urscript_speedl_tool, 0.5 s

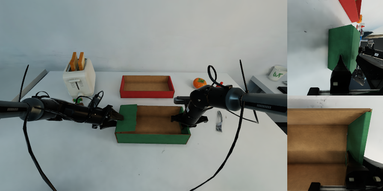R 191 468 303, 1 99 13, 100 -1 -1, 8. L -100 427 303, 78 59 23, 59 -80 4, 44. Camera 512, 1 68 73, 100 -2 0

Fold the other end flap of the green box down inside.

speedl(in_tool([0.000, 0.001, 0.001, 0.00, -0.01, 0.01]), a=5) # right
rq_move(255) # right
speedl(in_tool([-0.005, -0.007, 0.023, 1.01, -0.04, 0.19]), a=5) # left
rq_move(146) # left
